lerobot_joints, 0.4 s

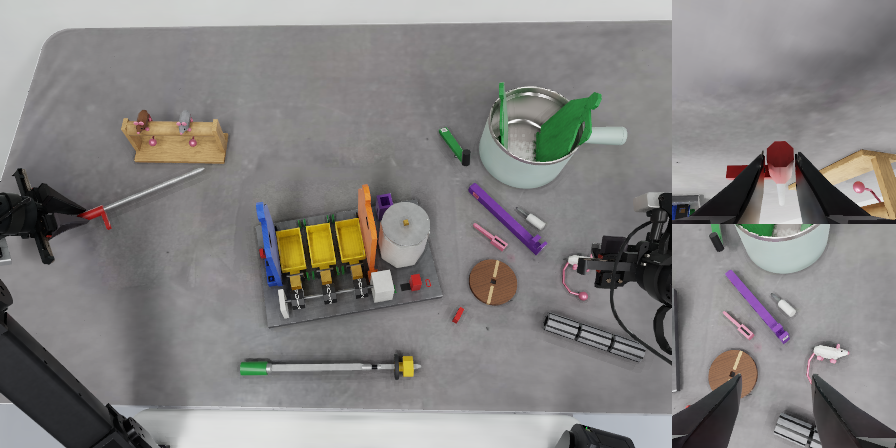R joints -16 55 60 -57 -19 -9, 257 -327 216, 59 11 -80, 1 -99 -13, 39. L joints 39 126 95 -61 40 -76, 381 470 51, 33 -51 -79, 88 46 8, 15. Camera -1 2 866, 41 4 -91, 2 -100 -3
{"right_j1.pos": -16.3, "right_j2.pos": 54.8, "right_j3.pos": 60.2, "right_j4.pos": -57.5, "right_j5.pos": -18.5, "right_j6.pos": -8.6, "right_grip.pos": 45, "left_j1.pos": 38.8, "left_j2.pos": 125.6, "left_j3.pos": 95.1, "left_j4.pos": -61.4, "left_j5.pos": 39.9, "left_j6.pos": -76.2, "left_grip.pos": 17}

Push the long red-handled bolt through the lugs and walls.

{"right_j1.pos": -16.3, "right_j2.pos": 54.8, "right_j3.pos": 60.2, "right_j4.pos": -57.5, "right_j5.pos": -18.5, "right_j6.pos": -8.6, "right_grip.pos": 45, "left_j1.pos": 38.3, "left_j2.pos": 119.8, "left_j3.pos": 87.5, "left_j4.pos": -69.1, "left_j5.pos": 38.7, "left_j6.pos": -64.9, "left_grip.pos": 0}
